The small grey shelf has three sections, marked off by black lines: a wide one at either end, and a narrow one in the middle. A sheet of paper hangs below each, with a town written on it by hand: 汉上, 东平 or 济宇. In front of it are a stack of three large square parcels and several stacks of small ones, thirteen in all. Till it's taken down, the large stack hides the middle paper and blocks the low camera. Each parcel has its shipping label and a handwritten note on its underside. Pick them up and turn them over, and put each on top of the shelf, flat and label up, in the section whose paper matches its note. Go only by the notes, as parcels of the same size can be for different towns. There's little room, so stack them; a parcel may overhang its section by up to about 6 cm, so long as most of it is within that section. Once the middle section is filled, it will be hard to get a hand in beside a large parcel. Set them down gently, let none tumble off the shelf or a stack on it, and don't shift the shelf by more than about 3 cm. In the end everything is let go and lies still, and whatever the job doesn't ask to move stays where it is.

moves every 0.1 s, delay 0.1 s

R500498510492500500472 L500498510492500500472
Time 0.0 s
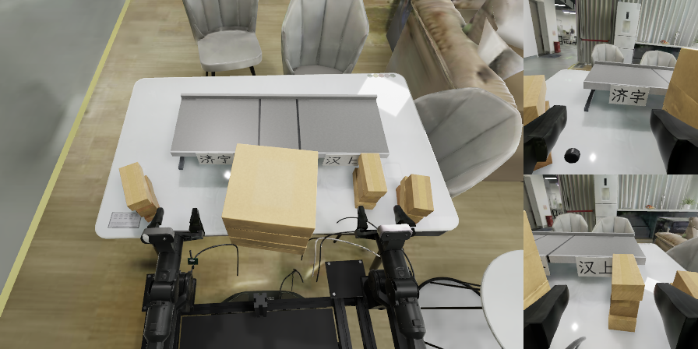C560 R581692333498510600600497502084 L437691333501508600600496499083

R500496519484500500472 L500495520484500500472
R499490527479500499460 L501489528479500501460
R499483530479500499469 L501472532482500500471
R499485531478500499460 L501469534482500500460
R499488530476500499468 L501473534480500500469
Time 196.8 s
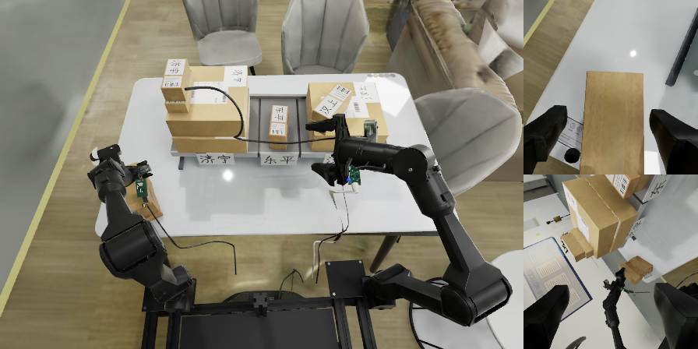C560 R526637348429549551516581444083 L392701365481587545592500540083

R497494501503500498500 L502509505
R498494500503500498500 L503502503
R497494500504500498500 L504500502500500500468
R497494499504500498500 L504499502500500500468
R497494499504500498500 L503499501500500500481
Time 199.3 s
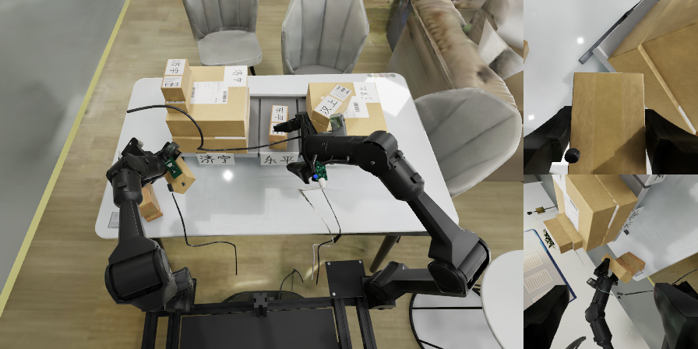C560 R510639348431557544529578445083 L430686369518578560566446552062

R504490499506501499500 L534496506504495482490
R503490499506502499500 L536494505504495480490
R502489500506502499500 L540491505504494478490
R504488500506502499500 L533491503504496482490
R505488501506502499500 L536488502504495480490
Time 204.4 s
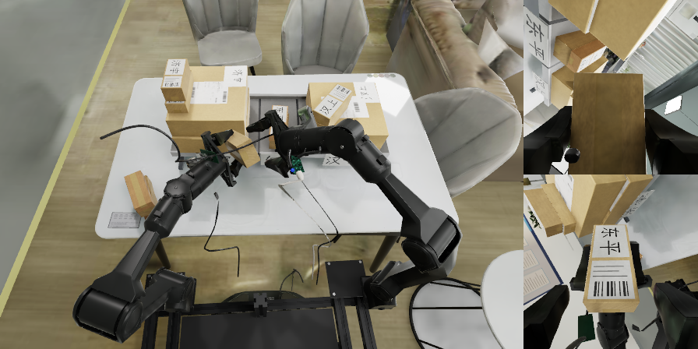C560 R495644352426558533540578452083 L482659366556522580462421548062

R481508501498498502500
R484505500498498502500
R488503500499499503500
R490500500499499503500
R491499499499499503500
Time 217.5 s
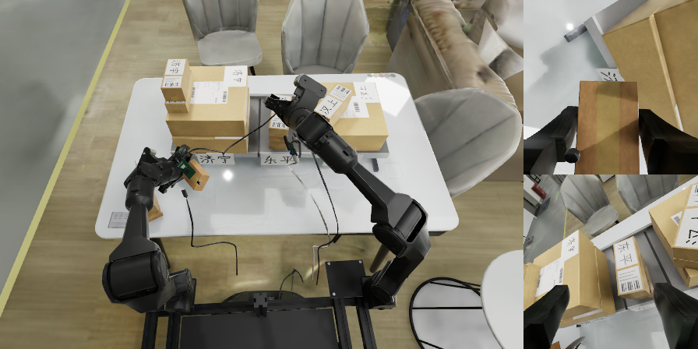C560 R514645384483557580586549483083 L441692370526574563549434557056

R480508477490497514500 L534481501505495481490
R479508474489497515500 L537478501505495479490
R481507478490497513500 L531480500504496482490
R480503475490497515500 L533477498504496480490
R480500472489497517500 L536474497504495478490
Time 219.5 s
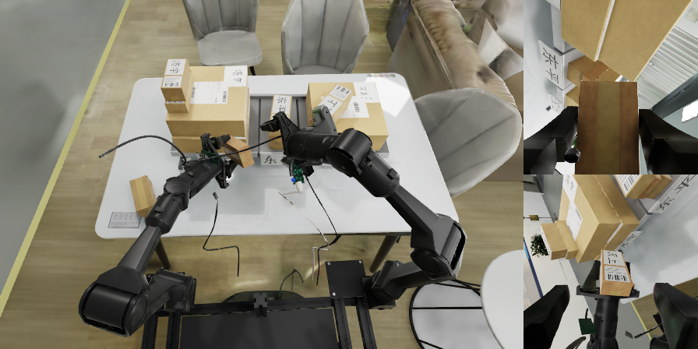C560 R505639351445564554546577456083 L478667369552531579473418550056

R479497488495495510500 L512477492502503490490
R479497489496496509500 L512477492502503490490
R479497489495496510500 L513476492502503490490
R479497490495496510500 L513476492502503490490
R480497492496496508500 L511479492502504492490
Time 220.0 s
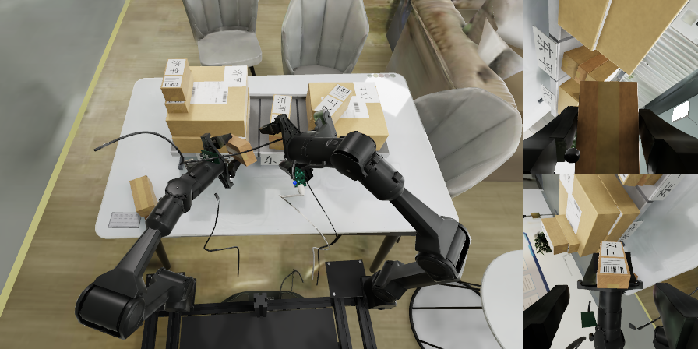C560 R504638347441563551541578453083 L480664368553527580466420550056

R480498495497496507500 L509482493503504494490
R481499496498496506500 L508483493503504495490
R481499496498496506500 L508484494503504496490
R481499496498496506500 L508485493503505497490
R481499496498496506500 L509486493502505497490
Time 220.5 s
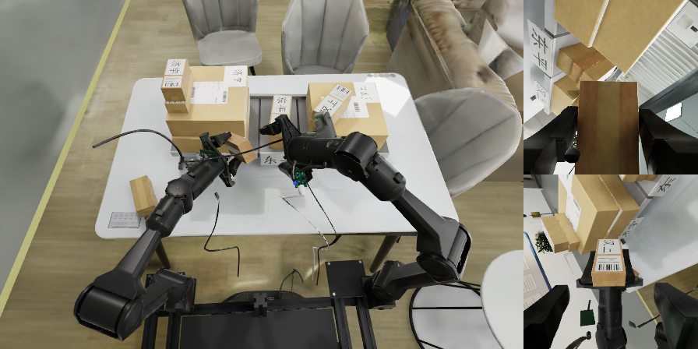C560 R504637347440562550540578452083 L480662368552525582462422549056

R484500498499497505500 L509487494502505497490
R488502500499498503500 L507491495501504498490
R493504501 L505496497501503499490
R496503500 L502499498
hold
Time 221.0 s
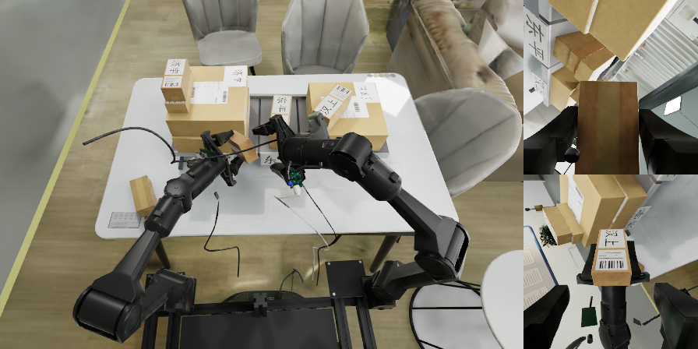C560 R499637346435559548537580452083 L482659367556522580462421549056

hold
hold
hold
hold
hold
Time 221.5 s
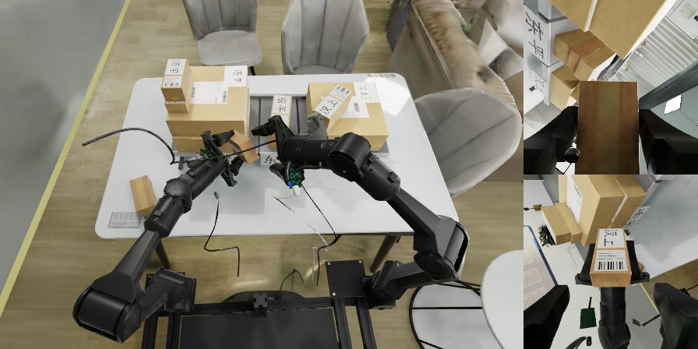C560 R499637345435559547537579452083 L482658366556522580462421549056

hold
R503501504498495502500
R504502507495490505500
R505504511493485508500
R504504511491482510500
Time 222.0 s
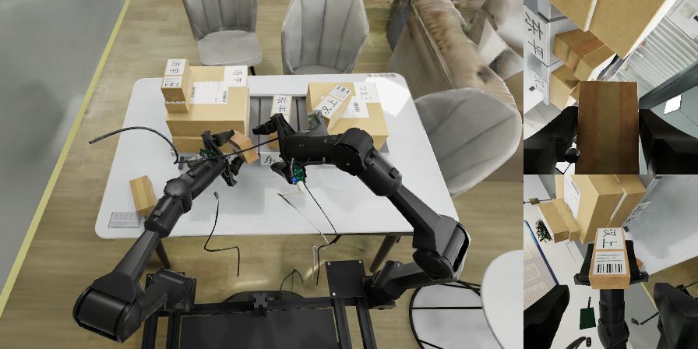C560 R500638347431559541538579451083 L482658366557522580462421549056

R497506510492482509500
R490510507492483508500
R480514503493488505500
R476514501495492504500
R477511499496496503500
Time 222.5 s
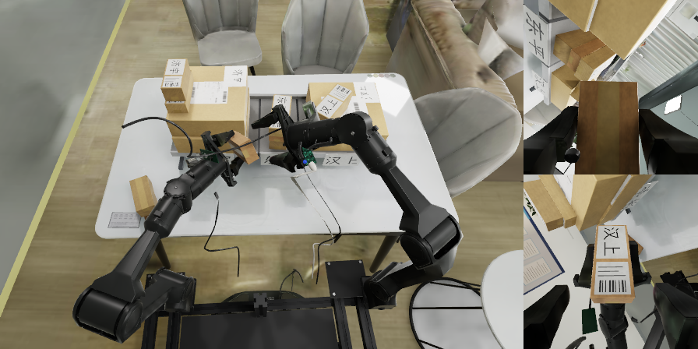C560 R498643354420555524539578451083 L482658366556522580462421549056

R478506497498497503500
R481504495498497503500
R484503495498498503500
R488501495498498503500
R490500495498498503500
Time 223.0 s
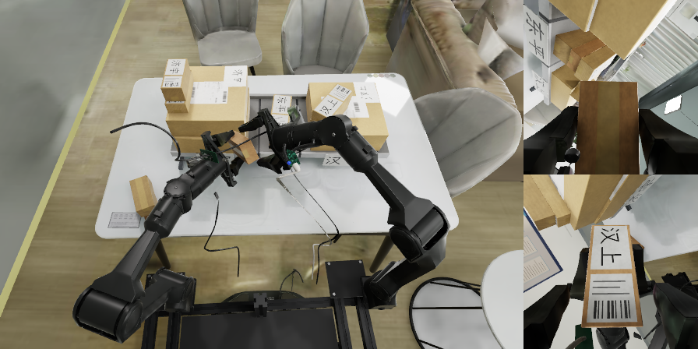C560 R490648356419555523540578452083 L482658366556522580462421549056

R491500494497498502500
R491500494497498502500
R491499494497498502500
R493495494498498503500
R496492494499499503462
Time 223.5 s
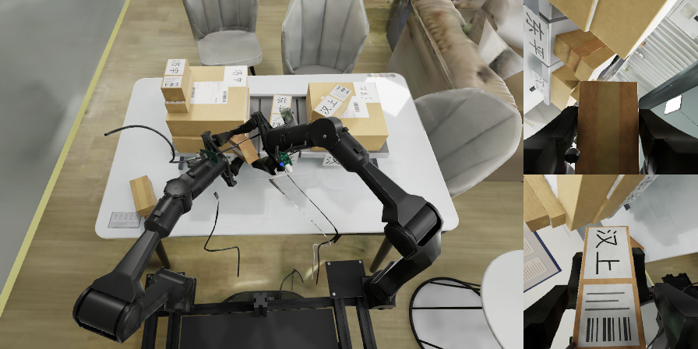C560 R487651357420556521541577451083 L482658366556522580462422549056

R498490493499499504462
R499489492499499504475
R500490491498498503490
R500490492498498503490
R500491492498498503490
R500491492498498503490
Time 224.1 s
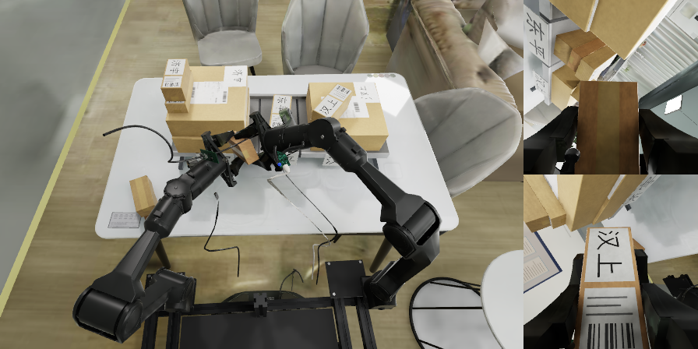C560 R486651357420555522540578451056 L482659366557522579462421549056

R500492493498498502490
R500493493
R500494494
R500494494
R500495495
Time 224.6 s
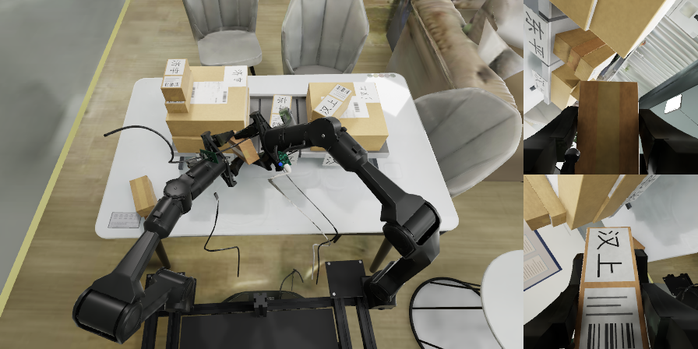C560 R486651357419555521540578452056 L482658366557521579462421549056

R500495495 L500501502
R499496496 L500502502
R499497496 L499502502
R499497496 L499502502
R499498497 L499502502
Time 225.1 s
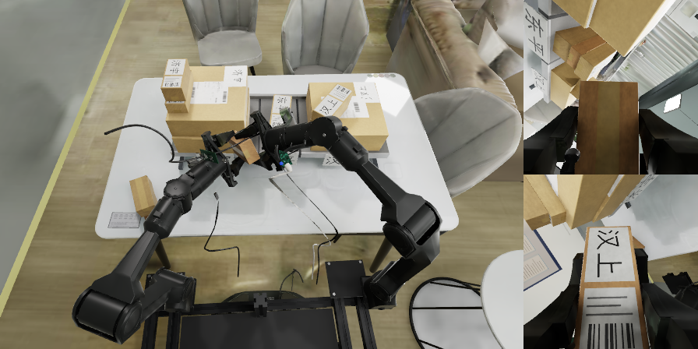C560 R486651357419555520540577451056 L483658366557521579461422549056

R499498497 L499502502
R499498497 L499502501
R499498497 L499502501
R499499498 L499502501
R499499498 L500502501
R499499498 L500502500
R499499498 L500502501
R499499498 L500502501
R499499498
R499499498 L500502500
R499499498 L500502500
L500502501
L500502500
L500502500
L499503500499500501529
L499503500499500501529
R500501503 L496500495500500500519
R506513520506503496490 L493494487
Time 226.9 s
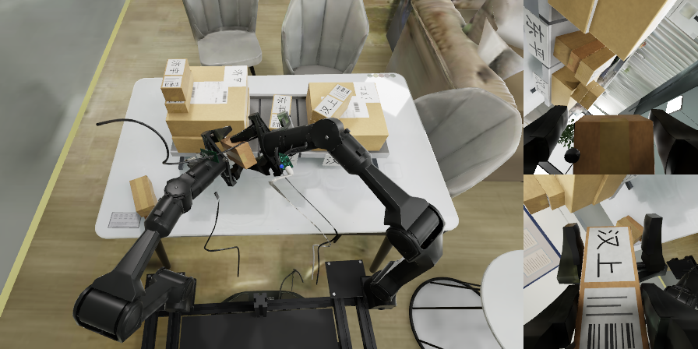C560 R484645349415551515537577448056 L482659367556523580463421549082

R507519525506504495490 L486493480501501501500
R505518522504504495490 L482492475503502504500
R511512521506504495490 L480498476503502510500
R518505519508504494490 L478504480502502514500
R530497519512504493490 L478509486501501516500
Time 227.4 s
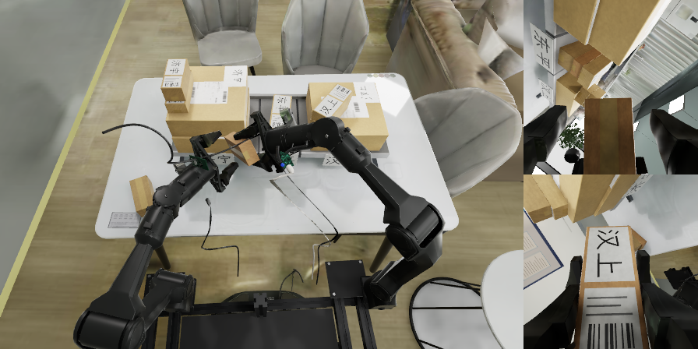C560 R487648355418554520540578452056 L474658361554525581468417547083

R537491518515504492490 L479512491501501516500
R539488515515503492490 L480511494501500515500
R541488512515502490490 L480512497500500515500
R542490512515503489490 L480514498500500516500
R540492511514503489490 L481513500500500515500
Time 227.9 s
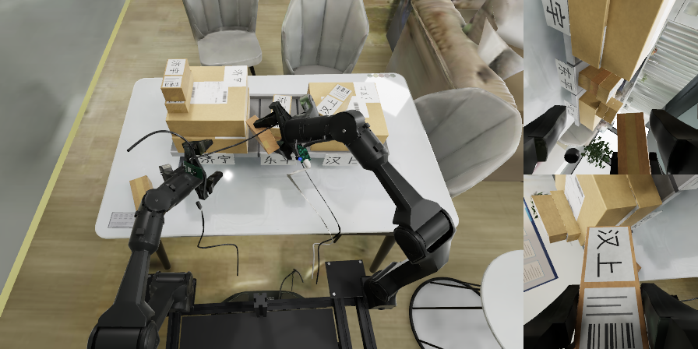C560 R500646363425557534546582464056 L465664358549538579489413548083

R541491512514504489490 L481514502499500516500
R542492513514504489490 L480517505498500516500
R539493513513504489490 L481516506498501515500
R540493514514504489490 L479518508498502515500
R541493515515505488490 L479519509497502515500
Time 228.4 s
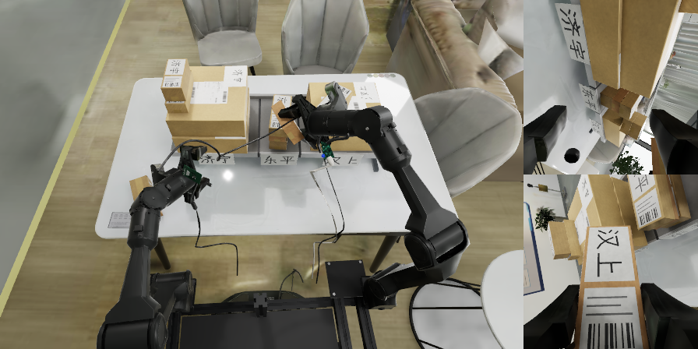C560 R516642369435558549555581477056 L458672358541551576510415552083

R538494514514505489490 L481517510497502514500
R539492515514505489490 L479517509497503515500
R540491518515506488490 L477518509497503516500
R537491517514506489490 L478516508498503514500
R538493519514507488490 L476515507497503514500
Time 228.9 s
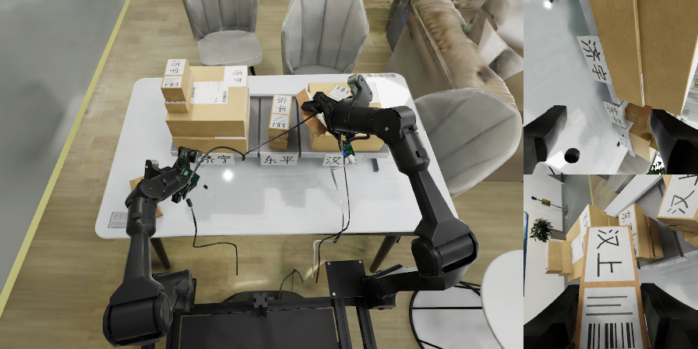C560 R531639374446557562565575488056 L449682361533564570531423556083

R540496521514507488490 L474514506497504515500
R538497520513507488490 L476512506498503515500
R539500521512507487490 L474511505498503515500
R541503522511507487490 L472510505498503516500
R541504523511507487490 L470508505499503516500
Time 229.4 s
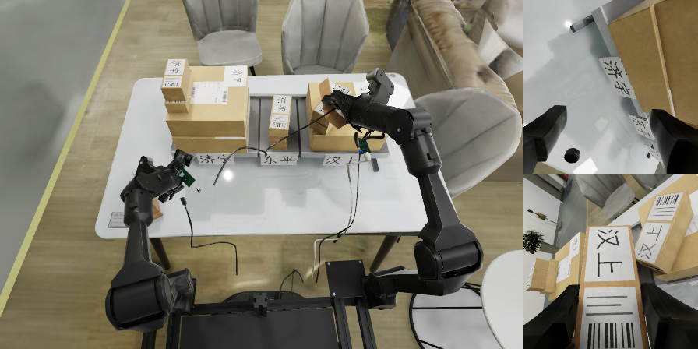C560 R544639380457555572574567493056 L441688362525573564547433558083

R543506523510508486490 L470508504498504516500
R543507522510508485490 L470508503498504515500
R545507522509508485490 L469507503498504516500
R532503516507506489490 L478503502500502511500
R532505516507505488490 L476503502499502512500
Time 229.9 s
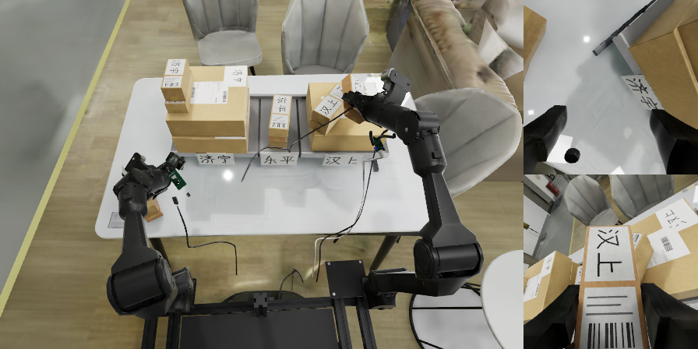C560 R562643388474553580585553493056 L428694362513581557564449558083

R535510518506506487490 L472505503499503514500
R540513521506506485490 L467507503498503516500
R539517524506506483490 L463508503498504518500
R537521527505505482490 L460507504499504519500
R533523527504504482490 L461505505499504518500
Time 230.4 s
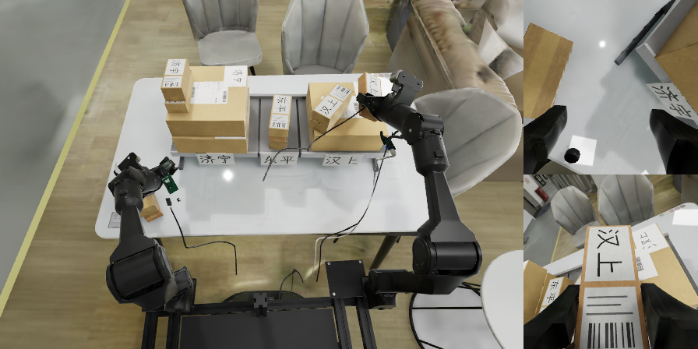C560 R573647392485552584591541491056 L419699362504586551573462557083

R528526529504502482490 L462505504499504518500
R524527530504501481490 L462505504499505518500
R520525529504500482490 L464504504500505518500
R516517522504500486490 L472500505501503514500
R512513518504500488490 L476498505502503512500
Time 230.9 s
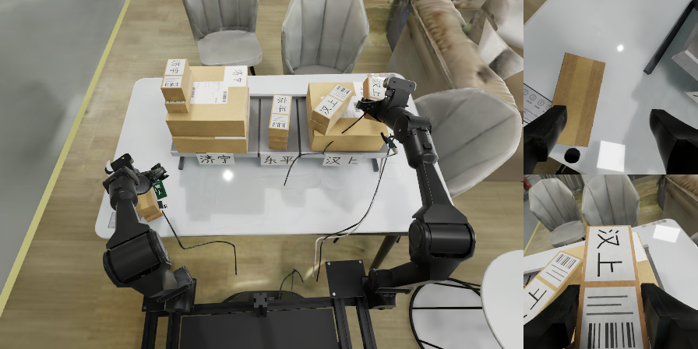C560 R582661403497553585598520491056 L405706361491589544584483552083

R510509516504499489490 L478496504502503511500
R509509515504499489490 L479496504502503511500
R507508513503499490490 L480494504502503511500
R506505511504499491490 L483493505502502510500
R505502509504499492490 L484492505503502509500
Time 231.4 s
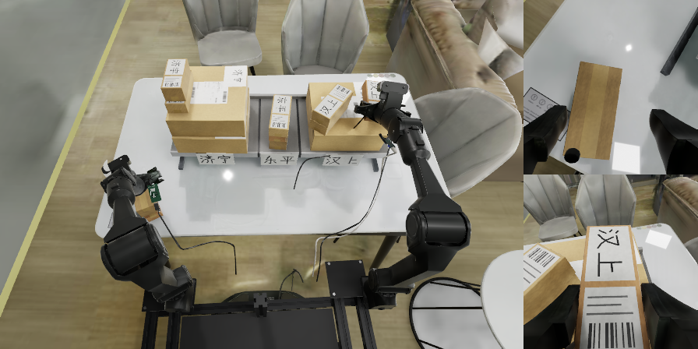C560 R585668408501553585599509493056 L400709361486590542587491548083

R504500508504498493490 L486492505503502509500
R503500508504498493490 L486491505504502508500
R504500508504499493490 L486491505504501508500
R504499508504500494490 L487491505504501508500
R503497506504500496490 L489490505504501507500
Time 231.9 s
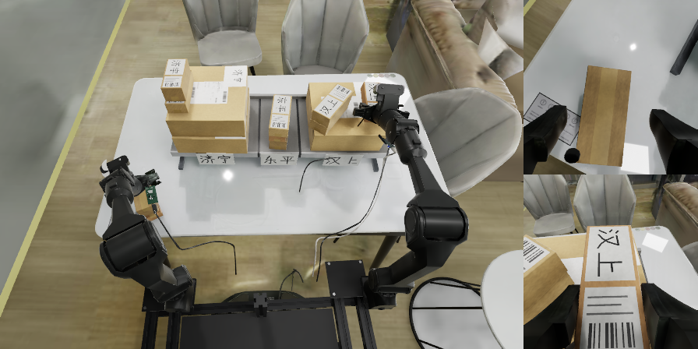C560 R586671410503553585600503495056 L397710360483590540589496546083

R502494504504500497490 L491489505504500506500
R501492503504499498490 L492489505504500506500
R501492503504500498490 L493488505505500506500
R501492503504500498490 L494488505505500505500
R501492503504500498490 L494488506505500505500
